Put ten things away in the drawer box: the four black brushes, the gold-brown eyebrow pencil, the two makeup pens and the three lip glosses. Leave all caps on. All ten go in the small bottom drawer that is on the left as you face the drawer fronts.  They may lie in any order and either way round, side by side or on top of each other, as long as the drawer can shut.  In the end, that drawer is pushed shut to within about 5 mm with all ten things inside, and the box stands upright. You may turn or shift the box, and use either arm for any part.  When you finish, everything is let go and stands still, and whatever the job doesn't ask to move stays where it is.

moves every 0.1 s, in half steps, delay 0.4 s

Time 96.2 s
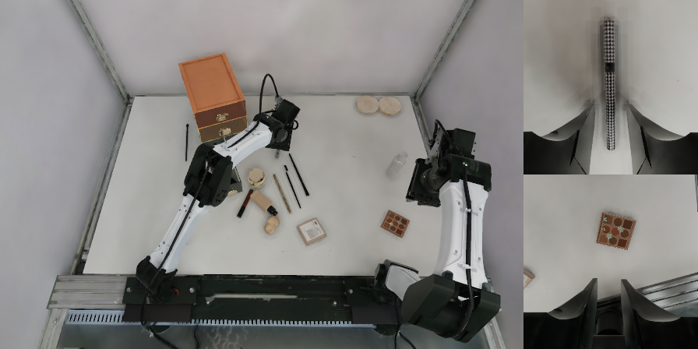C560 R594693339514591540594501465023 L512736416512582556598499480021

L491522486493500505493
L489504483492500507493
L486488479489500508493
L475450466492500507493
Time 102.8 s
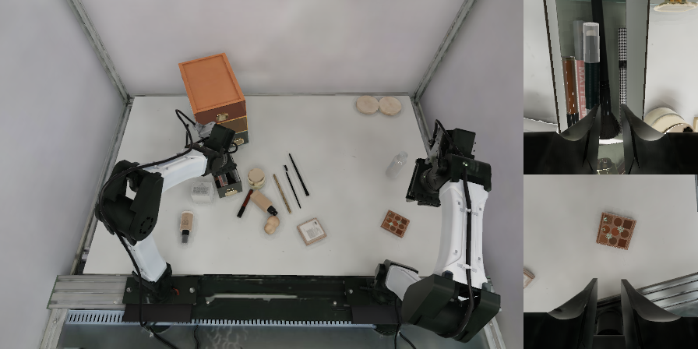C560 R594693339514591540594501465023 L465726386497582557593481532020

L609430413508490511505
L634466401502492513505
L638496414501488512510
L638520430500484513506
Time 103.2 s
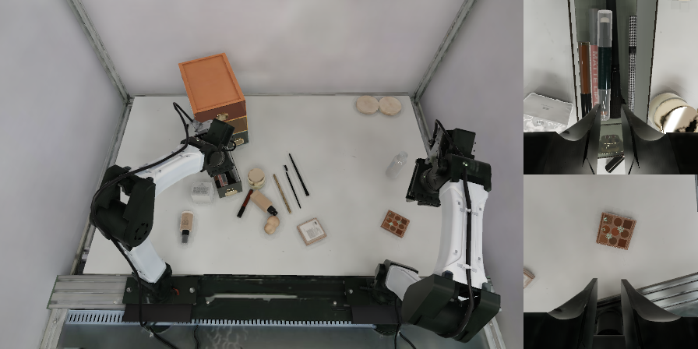C560 R594693339514591540594501465023 L467716381494583556593485533020

L632542452501484512500
L629550466503484508500
L599552484504486505500
L575554499505488503500
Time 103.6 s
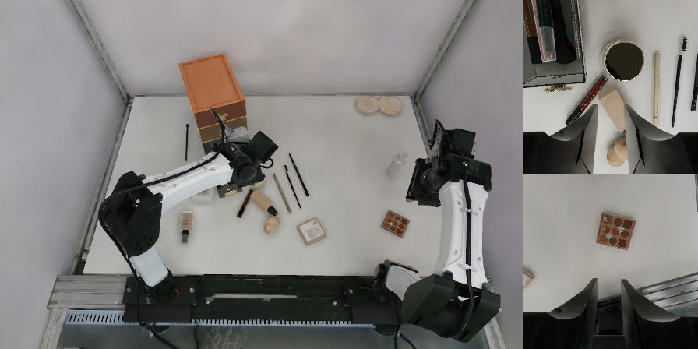C560 R594693339514591540594501465023 L493712366494582557595488528030

L537548503503490506500
L514540503502492510500
L507520504504494509500
L505504503506496505500
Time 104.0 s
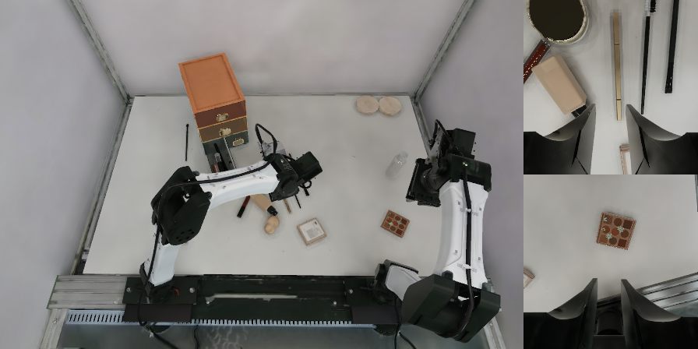C560 R594693339514591540594501465023 L512723361491583555595490531030

L504496500507496504500
L503494499507496504500
L503494499505496503500
L503494499505498503500
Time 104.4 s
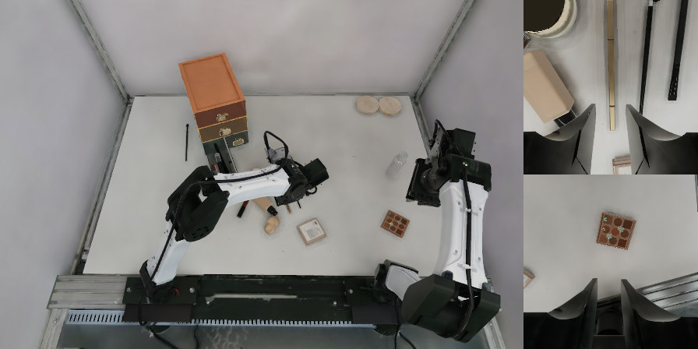C560 R594693339514591540594501465023 L513729362487583554594494533030

L503494499504498505500
L504494497504498505500
L504494497504498505500
L503494499504498505500
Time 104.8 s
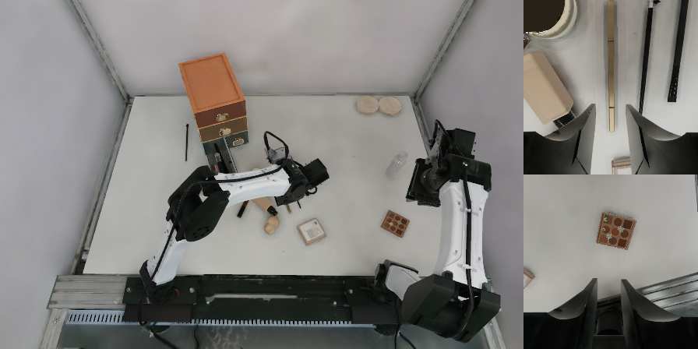C560 R594693339514591540594501465023 L513728362487583554594493533030

L503494499504498505500
L504494497504498505500
L504494497504498505500
L509510500501500503500
L515526501497502501500
L515536501497502505500
L515542501496502507500
L513536500496502507500
L513524500
L513516500499500502500
L513512500
L512512499499500502500
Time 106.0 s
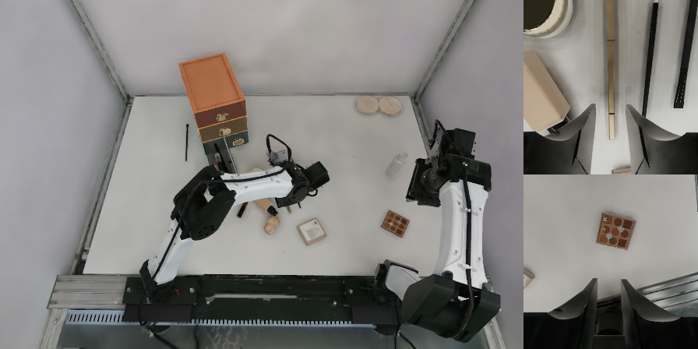C560 R594693339514591540594501465023 L513735362484584552594497533030

L510514498
L510512498498500504470
L508512497498500504470
L508512497498500504482
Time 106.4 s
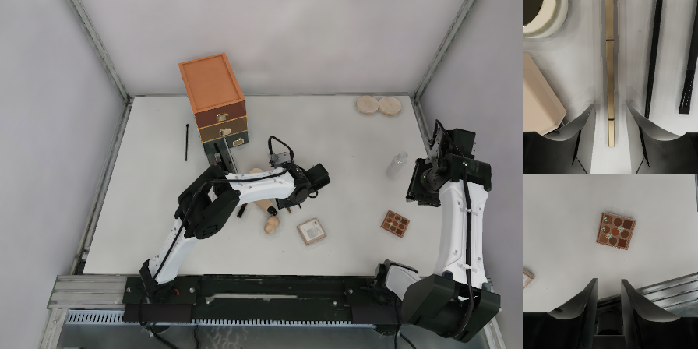C560 R594693339514591540594501465023 L514736362484584552594498533030

L505512496498500504495
L505512496498500504495
L505512496498500504495
L495492488495500509495
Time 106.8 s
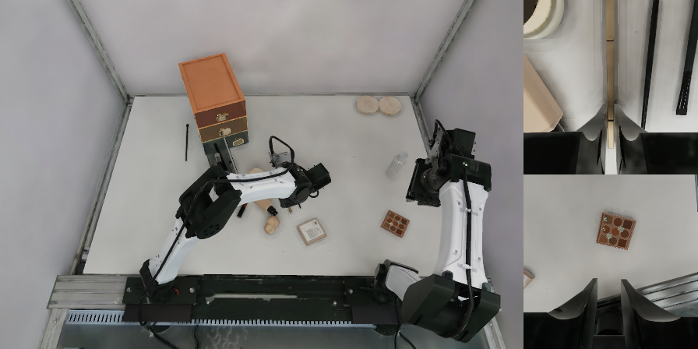C560 R594693339514591540594501465023 L514736363484584552594497533006

L484472483493500512495
L487422486495500509495
L492378489498502504495
L482338509503502490495
L466310525509504478495
L420326544513504471495
L384358566517504468495
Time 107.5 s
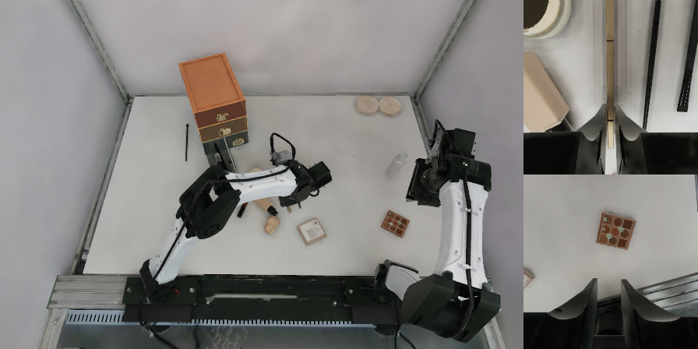C560 R594693339514591540594501465023 L514732363481584551594501533006

L347428567515504476495
L343480566512508481495
L359516561511510488495
L373526560510512489495
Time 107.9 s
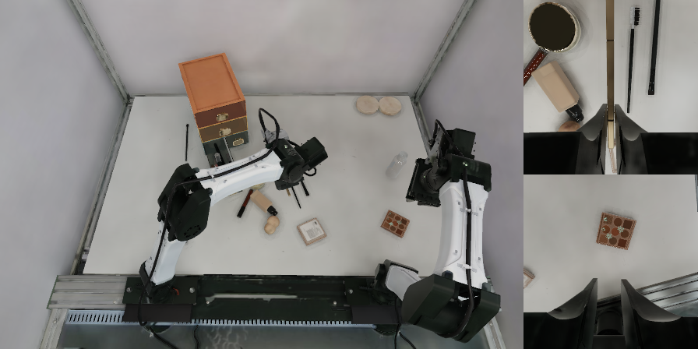C560 R594693339514591540594501465023 L505706369493583556594485532006

L408528555510512494495
L433530550509510496495
L466528539505510498495
L486532527503508499495
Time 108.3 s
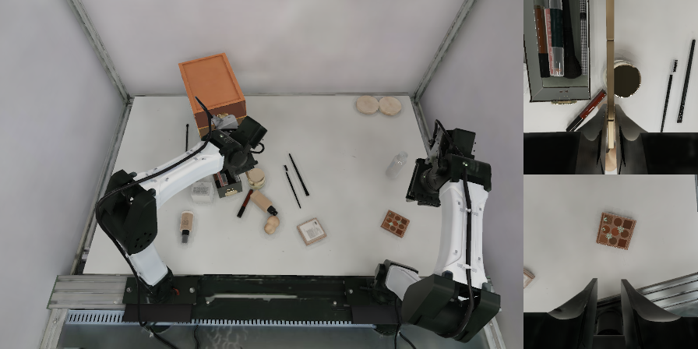C560 R594693339514591540594501465023 L476708377495582557591481536006

L502520517503506499495
L506520510
L507516504
L507512504
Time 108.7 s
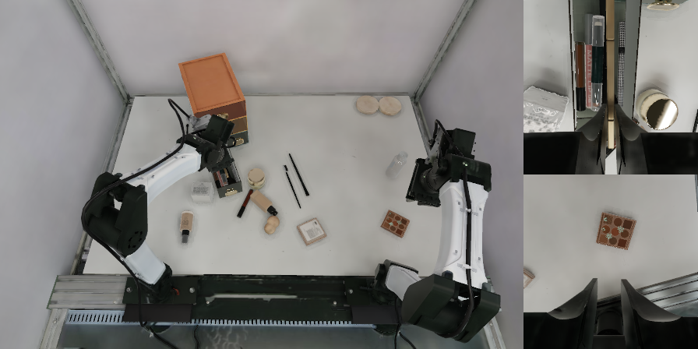C560 R594693339514591540594501465023 L464713383496581558592480535006

L505512503
L506512501
L506512501
L506512501
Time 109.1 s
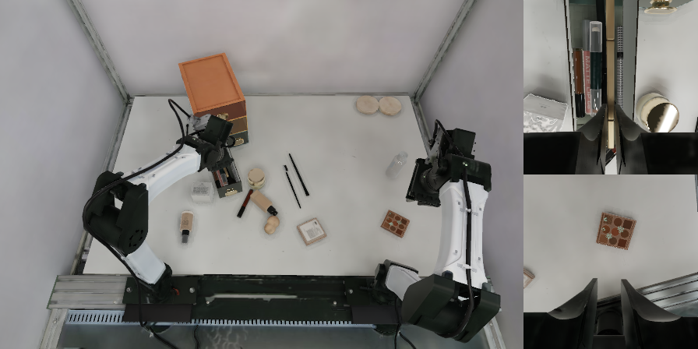C560 R594693339514591540594501465023 L465714384496581559592480533006

L506512501
L506512501
L506512501
L506512501
L504510500
L504506500
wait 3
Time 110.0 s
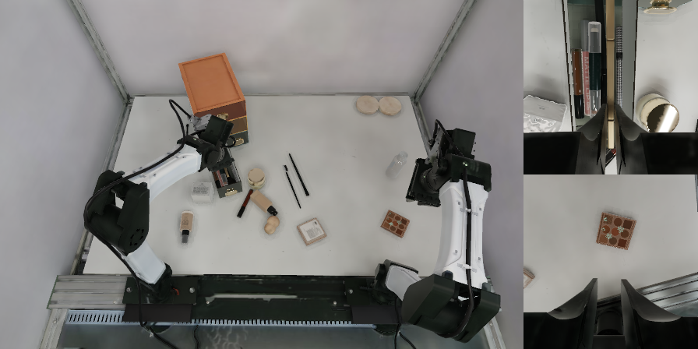C560 R594693339514591540594501465023 L465715384497581559592480533006

L507516508503500499495
L514528516506502497495
L518550514505502498495
L519560510503504499495
L517552502500504500495
L517542498500504500495
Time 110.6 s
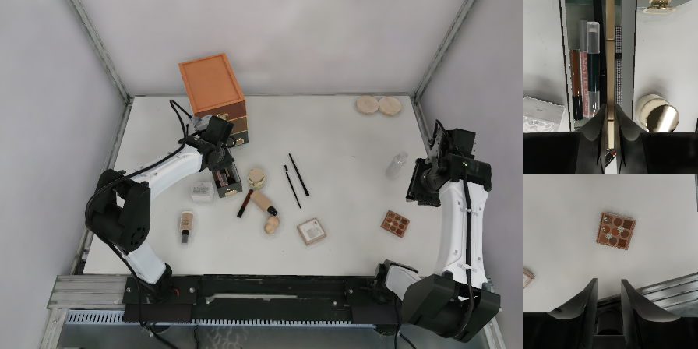C560 R594693339514591540594501465023 L466717385497581559592479533006

L515520497501504498514
L514506499503504499512
L513498500503502499511
L510498498
